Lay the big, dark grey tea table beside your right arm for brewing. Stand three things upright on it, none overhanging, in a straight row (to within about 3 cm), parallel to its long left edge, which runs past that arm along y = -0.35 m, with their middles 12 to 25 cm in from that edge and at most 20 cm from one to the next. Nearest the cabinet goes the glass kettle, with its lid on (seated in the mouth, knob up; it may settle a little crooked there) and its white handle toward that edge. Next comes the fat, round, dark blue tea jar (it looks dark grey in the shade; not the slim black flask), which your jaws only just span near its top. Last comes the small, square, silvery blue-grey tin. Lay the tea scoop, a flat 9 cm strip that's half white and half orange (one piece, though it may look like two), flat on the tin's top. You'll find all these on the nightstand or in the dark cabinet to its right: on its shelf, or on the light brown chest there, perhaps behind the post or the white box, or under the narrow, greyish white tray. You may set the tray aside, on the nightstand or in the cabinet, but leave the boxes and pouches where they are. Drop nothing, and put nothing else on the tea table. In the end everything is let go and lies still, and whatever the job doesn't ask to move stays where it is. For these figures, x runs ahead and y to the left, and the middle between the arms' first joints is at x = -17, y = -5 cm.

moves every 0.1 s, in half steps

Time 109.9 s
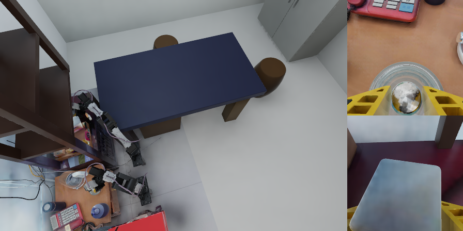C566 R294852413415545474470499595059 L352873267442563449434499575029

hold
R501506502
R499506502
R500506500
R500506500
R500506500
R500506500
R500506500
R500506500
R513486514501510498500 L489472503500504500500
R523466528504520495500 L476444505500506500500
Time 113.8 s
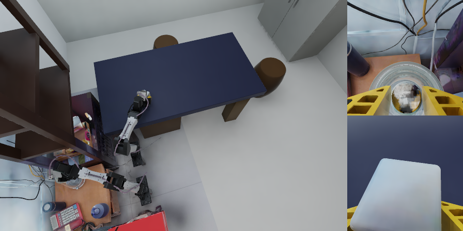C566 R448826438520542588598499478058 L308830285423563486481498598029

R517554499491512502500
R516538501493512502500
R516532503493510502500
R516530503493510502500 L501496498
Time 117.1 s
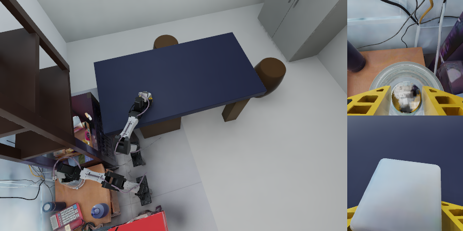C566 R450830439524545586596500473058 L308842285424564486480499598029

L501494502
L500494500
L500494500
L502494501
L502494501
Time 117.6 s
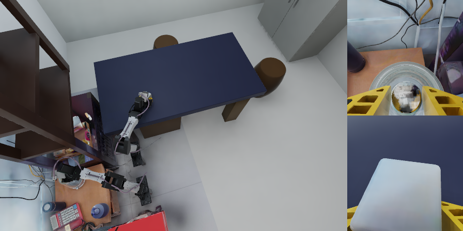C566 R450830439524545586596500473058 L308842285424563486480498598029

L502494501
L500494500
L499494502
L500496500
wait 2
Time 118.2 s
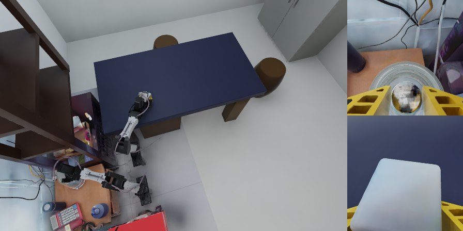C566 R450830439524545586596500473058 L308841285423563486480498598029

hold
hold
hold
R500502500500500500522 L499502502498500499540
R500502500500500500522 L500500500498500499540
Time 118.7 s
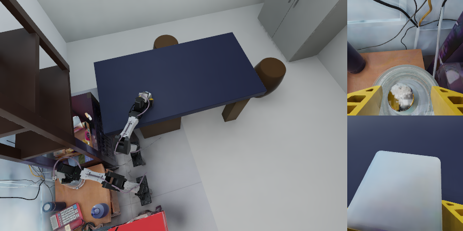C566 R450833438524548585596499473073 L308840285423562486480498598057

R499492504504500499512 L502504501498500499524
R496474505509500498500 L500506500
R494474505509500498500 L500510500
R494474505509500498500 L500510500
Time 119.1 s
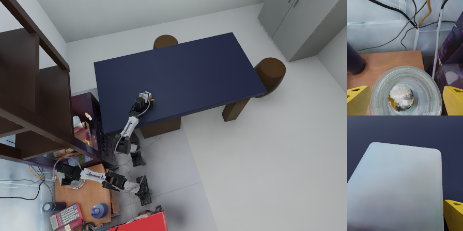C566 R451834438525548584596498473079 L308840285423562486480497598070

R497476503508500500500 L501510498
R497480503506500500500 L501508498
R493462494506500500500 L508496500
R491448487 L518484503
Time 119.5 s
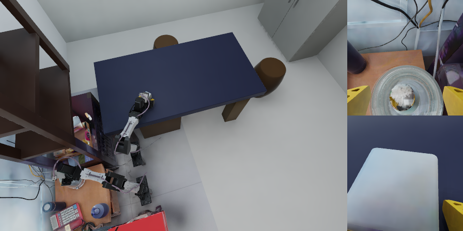C566 R451832437525547584596498472079 L308840284423563485480498598070

R490434483 L524470505
R490424485506500502500 L525452507
R488426484504498499500 L527446506
R484426483504496495500 L528444504503498503500
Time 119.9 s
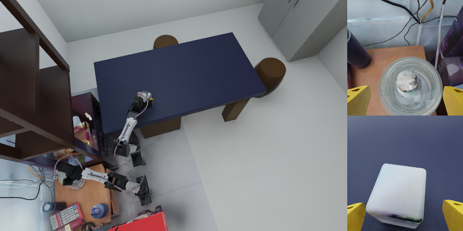C566 R450824434525547585596498472079 L312837284425564485480500598070

R459426484501488490500 L541442489506496500500
R436424484496482484500 L550438477509494498500
R396438491492470483500 L567428455513490499500
R374454497488464484500 L581428436516488496500
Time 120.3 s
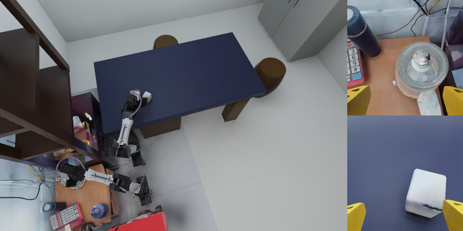C566 R436813431517549585599492485079 L324830279430569483477501597070

R354480501485458485494 L599442410517484490500
R346496505483458487494 L609462403519482485500
R343518509480458490488 L616480402520482481500
R343526509480460490489 L615486404520482483500
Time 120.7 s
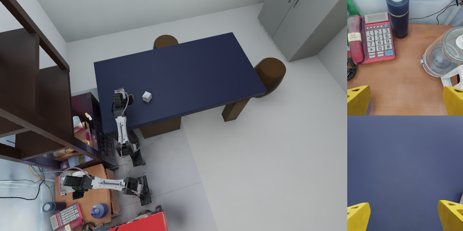C566 R408812430497557582598486513067 L344822260439576478465498594070

R343528504482462491488 L617488407519482485500
R341528504484462491492 L618488407517482486500
R341532502485464494489 L619488412514482487500
R342534500487466494492 L618490416510484488500
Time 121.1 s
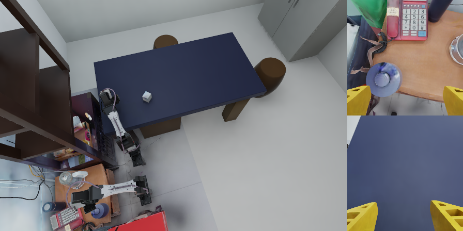C566 R380817430480564575591484539052 L367819241450582473449497586070

R342540494487468494489 L610494423507484490500
R340542491487470494492 L601496431505486491500
R341550489487472494493 L585500443505490491500
R343556490487474494500 L575500451502492492500
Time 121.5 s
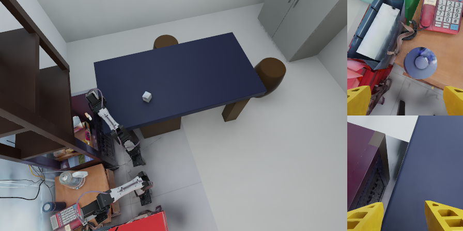C566 R352823428468568565581483557041 L386817227459585467436499577070

R352570486485478496500 L559500463502494494500
R358580486482484497500 L548500470501496496500
R380594484476494497500 L527502487
R396602485471500498500 L507504498504504499500
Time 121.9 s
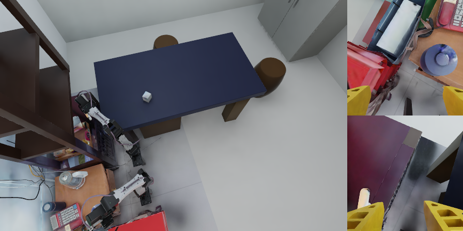C566 R330836426464575556574486566040 L394816221463585463432502573070

R426604483469508499500 L496506505506506500500
R439600482468510503500 L494508505506504500500
R452584480472512504500 L494508505506504500500
R456572479476512503500 L494508505506504500500
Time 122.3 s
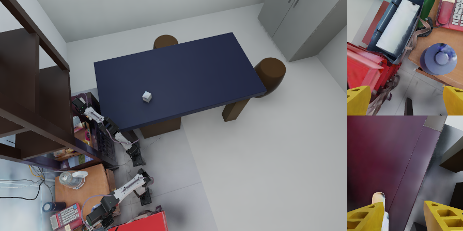C566 R322850424467582547577494564040 L394816222462585464433502574070

R470548483482508503500 L494506505506502500500
R479530488487504502500 L495506503
R488518492491502502500 L496504499
R489516495494502500500 L496502499
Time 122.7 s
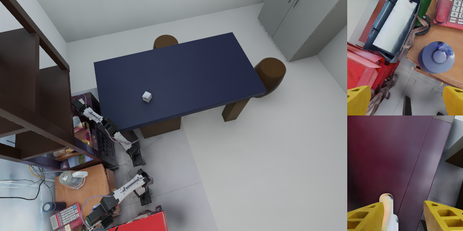C566 R319853423467583545579498562040 L394817222462586466434500575070

R492518493494500498500 L498500499
R492518493494500498500
R492516493494500498500
R493512494
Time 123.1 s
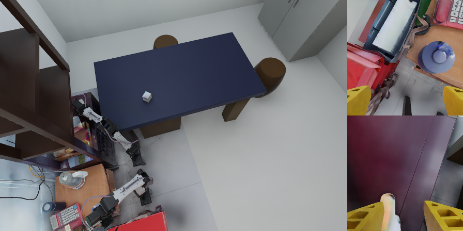C566 R319855422468584543579499561040 L394817222462586466434500575070

R497506497
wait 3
R493508496
R488516490
R481524486
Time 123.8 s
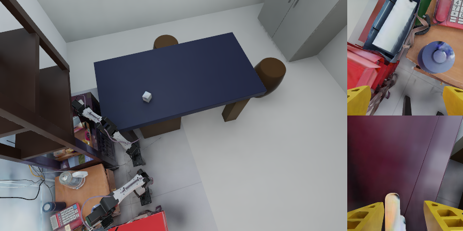C566 R317856421467584542579500562040 L394817222462586466434500575070

R480530484
R490538491
R501542496
R510546501500502494500
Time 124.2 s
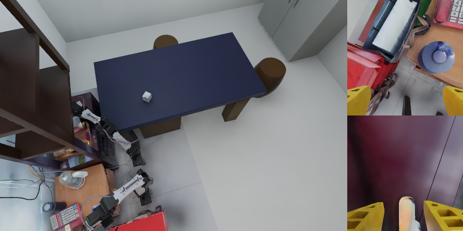C566 R313857419464583542578501563040 L394817222462586466434500575070

R514548502500502494500
R512546501500502494500
R515542500500502492500
R515534500500500492500
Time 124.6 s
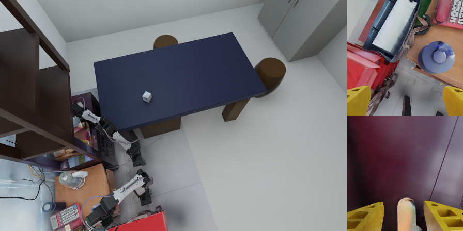C566 R313861419465583542578501563040 L394817222462586466434500575070

R515528500500500494500
R512524501500502494500
R512524501500502494500
R512522501500502494500
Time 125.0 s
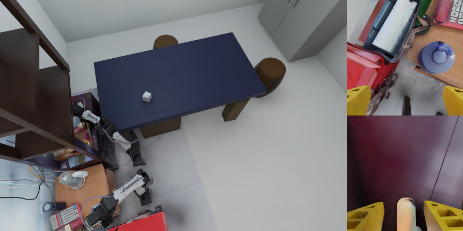C566 R313862419465584542578501562040 L394817222462586466434500575070

R512522501500502494500
R512518501500500494495
R510512503501500496495
R505506504501500498492
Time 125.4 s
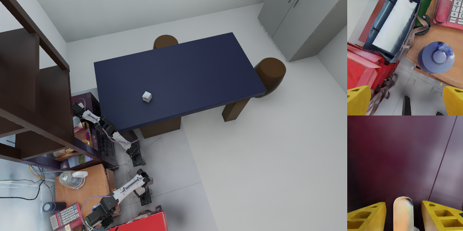C566 R314864419467584542578500562034 L394817222462586466434500575070

R506504502501500498492
R504504499499500498492
R502504499498498499492
R501504496498498499492
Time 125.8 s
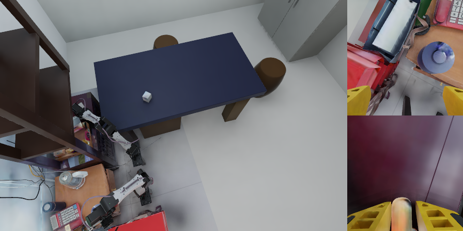C566 R315864419468584544579498561023 L394817222462586466434500575070

R499504496498498499492
R499504496498498499492
R501504496498498499495
R501504496498500499495
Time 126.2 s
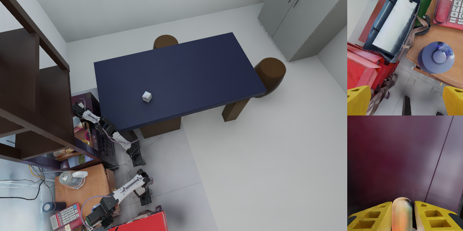C566 R315864420468584544579498562021 L394817222462586466434500575070

R504490499498500501506
R511476505
R513464506
R516450511
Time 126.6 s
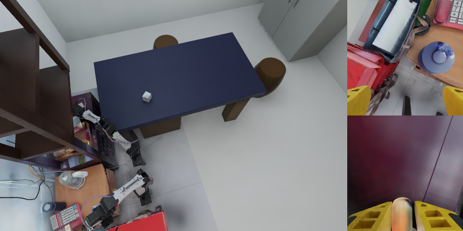C566 R316864419468585541578499562021 L394817222462586466434500575070

R511450513
R504452516505500506500
R500452515507502506500
R500452515508502507500
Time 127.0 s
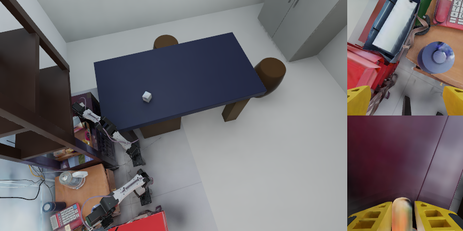C566 R317864419469587539578499563021 L394817222462586466434500575070

R497452516508502507500
R497454516508502507500
R496454515510502509500
R494460513508502507500
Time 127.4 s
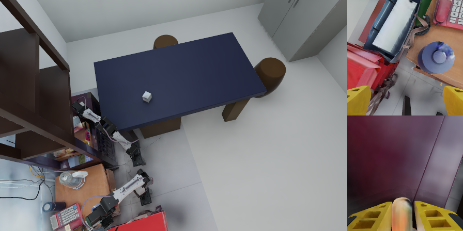C566 R318862419469587539578499563021 L394817222462586466434500575070

R495466509508502507500
R496470507507502506500
R499482504
R499494502
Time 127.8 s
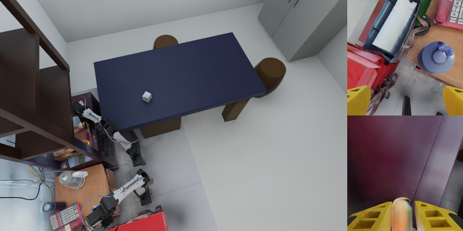C566 R317859420467585542578500563021 L394817222462586466434500575070

hold
hold
hold
hold
R513478506498498501500
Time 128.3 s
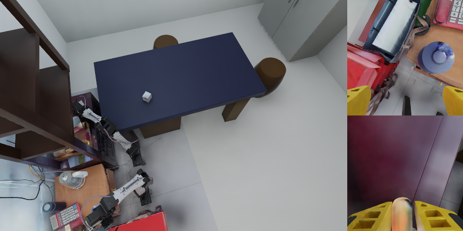C566 R317858421467584542578499562021 L394817222462586466434500575070

R525452515494498505500
R545412524492498512500
R552380530492498521500
R569366526491500522500
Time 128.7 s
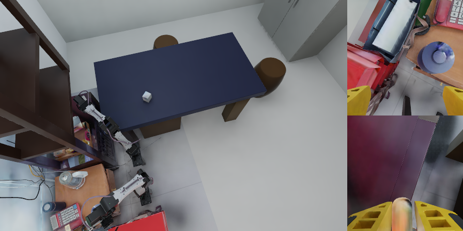C566 R327845426465584541580504559021 L394817222462586466434500575070

R579368523491502522500
R598390522492508512500
R610408523496514505500
R624430525499520496500
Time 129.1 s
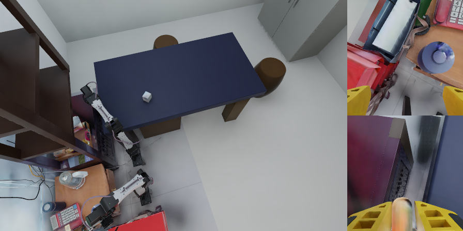C566 R346825431465583543585509551021 L394817222462586466434500575070

R635444529501524490500
R643456531499528487500
R650462535500532485500
R655470534499534487500
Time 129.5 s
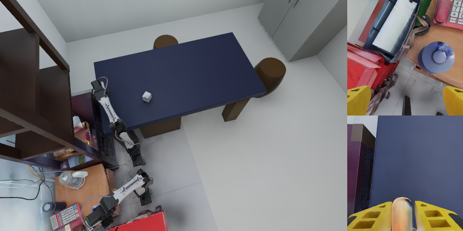C566 R371816437478585548594505535021 L394817222462586466434500575070

R655474532499534489500
R659480527498534491500
R657480525500534494500
R658486521498536493500
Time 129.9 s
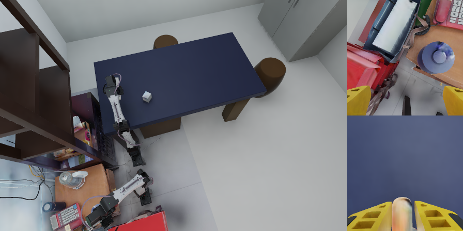C566 R400811442493585552599501512021 L394817222462586466434500575070

R657488518499536496500
R657498520499536498500
R657512520494536498500
R655524520494534498500
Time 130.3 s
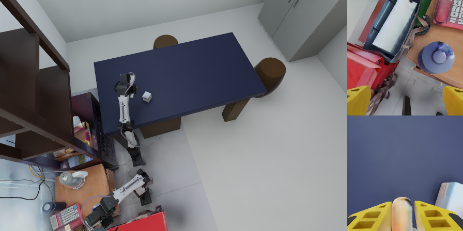C566 R429804443508582557599499488021 L394817222462586466434500575070

R653536526494534500500
R630556527489528503500
R608568529488522505500
R557574527488510505500
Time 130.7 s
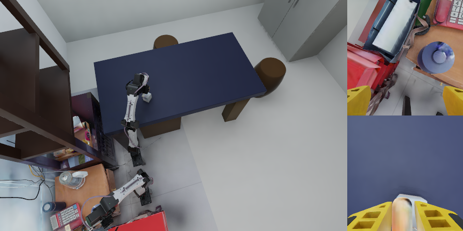C566 R452806446519581556595499469021 L394817222462586466434500575070

R522578519488500505500
R496574505486496506500
R489550495490494505500
R487532494494496505500
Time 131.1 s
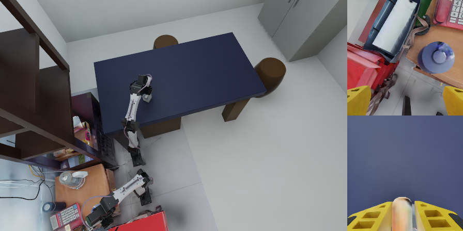C566 R454815447520583552595498468021 L394817222462586466434500575070

R490532497497496503500
R490534499494496505500
R490532499492496506500
R491526502493496504500
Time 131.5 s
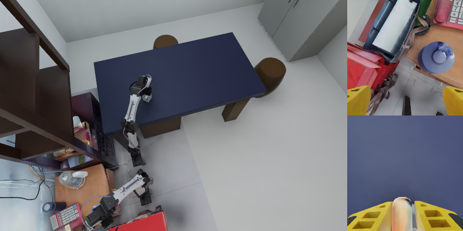C566 R454816447520582553595498468021 L394817222462586466434500575070

R489524501493496504500
R491524502493496504500
R491526502493496504500
R494524500493496504500
R494520500494498505500
R495514503
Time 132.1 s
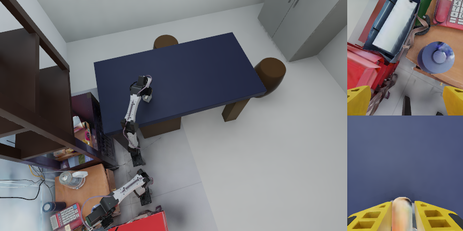C566 R454818447518583552595499469021 L394817222462586466434500575070

R498512501
R499510502
R499510502
R501510502
R501510502
R501508502
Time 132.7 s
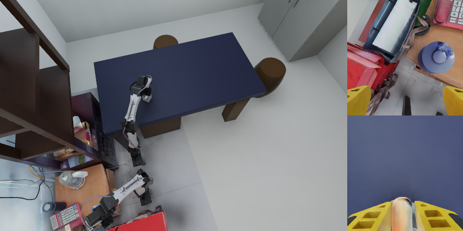C566 R453818447517584552595499469021 L394817222462586466434500575070

R501508502
hold
hold
hold
hold
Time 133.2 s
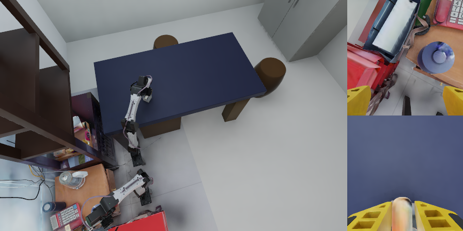C566 R453819447517584551595499469021 L394817222462586466434500575070

R500500500500500500518
R500498500500500500518
R500498500500500500510
hold
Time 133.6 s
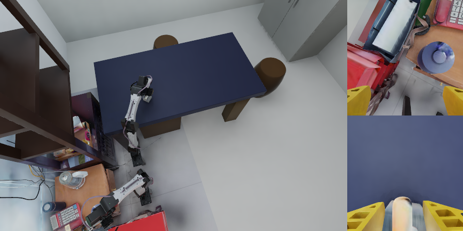C566 R453819447517585550595499469038 L394817222462586466434500575070

hold
hold
R501488502
R503480503
R503470505
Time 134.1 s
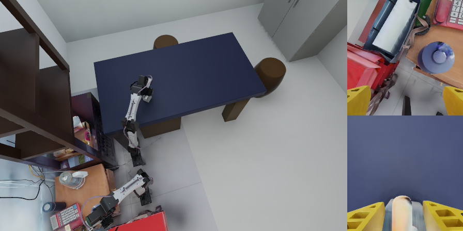C566 R453819447517586549595499469038 L394817222462586466434500575070

R501462504507500498500
R494458498507498498500
R490456493505496497500
R468458474499484496500
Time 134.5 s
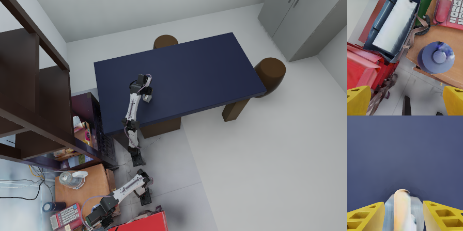C566 R453815445517586548595499470038 L394817222462586466434500575070

R447458460496474493500
R418466437493458490500
R399464417495448488500
R385466386496440486500
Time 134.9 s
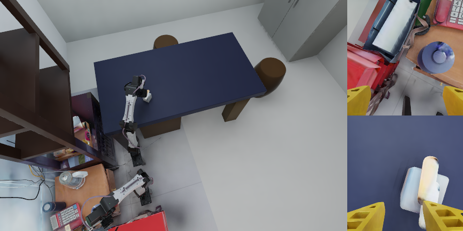C566 R440814435510590543599494490038 L394817222462586466434500575070

R380474369498436487500
R381492366497432489500
R386506367496432491500
R392516369498432493505
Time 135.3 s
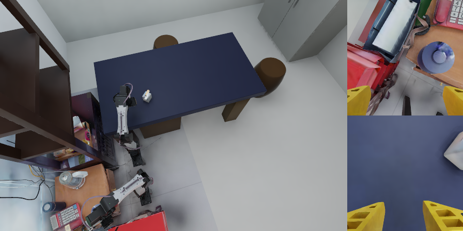C566 R420814413500592540596489525039 L394817222462586466434500575070

R395522366499432498505
R401524361500430500509
R404528358501430504507
R411532354499428510509
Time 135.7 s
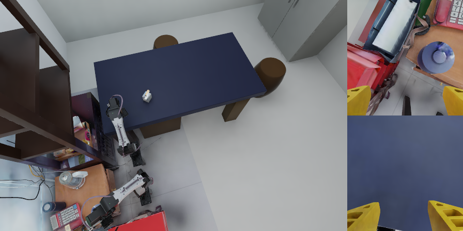C566 R405819393487592536582489556049 L394817222462586466434500575070

R416536351496428513506
R426538347491428516509
R430540345486426519507
R442540348482428520509
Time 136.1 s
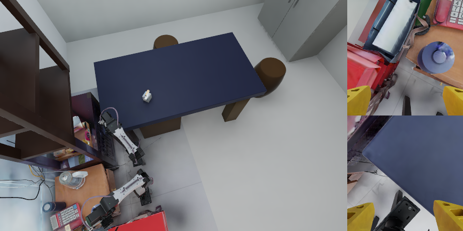C566 R390826364467592519546498589062 L394817222462586466434500575070

R448540350477430522506
R455536354474434524509
R459536355470434525506
R467534355468436524509
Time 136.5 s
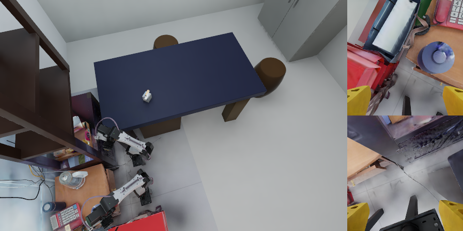C566 R383833344455589496509510599071 L394817222462586466434500575070

R474534353466436524507
R480534353465436521509
R487534352463436519506
R491532350463436519509
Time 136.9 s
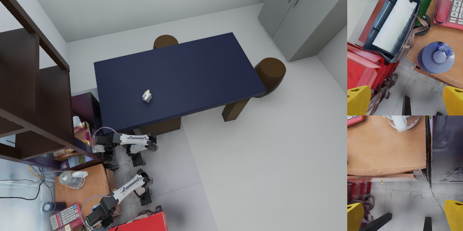C566 R375839317451577459462523590084 L394817222462586466434500575070

R496532349465436519507
R501532354468440518508
R502534363473444515505
R505538374475450514500
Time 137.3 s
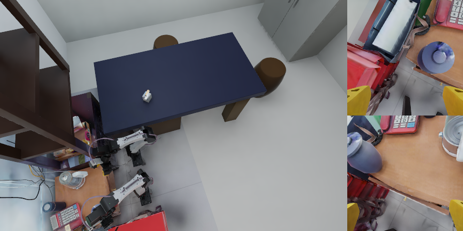C566 R371844292459561432430527566093 L394817222462586466434500575070

R507538383479454515500
R512536393481460515500
R513530398482462518500
R515530406482466518500
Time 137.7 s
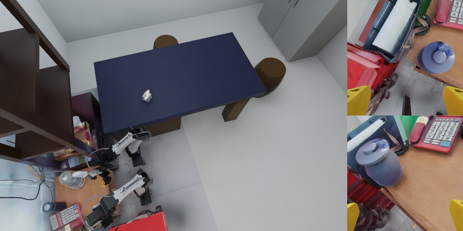C566 R370849272469547417413522545093 L394817222462586466434500575070

R515532411484468520500
R520532418486470521500
R521532421487472523500
R521528429487476523500
